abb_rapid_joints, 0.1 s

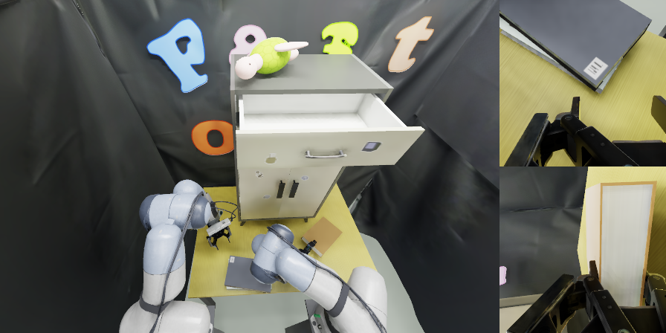R joints 60 80 -22 -123 -85 127 109, 395 -390 60, 59 -78 -20, -12 16 -98, 39. L joints -4 41 -2 -122 -26 129 -14, 380 191 151, -54 -30 -79, -50 87 1, 74. Camera -55 67 1309, 68 -4 -73, -6 -100 1
T_ROB_R: MoveAbsJ [59.7,79.6,-21.7,-123.1,-84.8,126.8,109.2], vmax, fine, tool0;
T_ROB_R: g_MoveTo 39.2;
T_ROB_L: MoveAbsJ [-4.4,41.0,-1.6,-122.3,-25.7,128.6,-13.7], vmax, fine, tool0;
T_ROB_L: g_MoveTo 74.3;

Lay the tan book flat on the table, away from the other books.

T_ROB_R: MoveAbsJ [59.6,79.1,-22.2,-124.0,-85.7,127.7,109.4], vmax, fine, tool0;
T_ROB_R: g_MoveTo 0.0;
T_ROB_L: g_MoveTo 73.7;
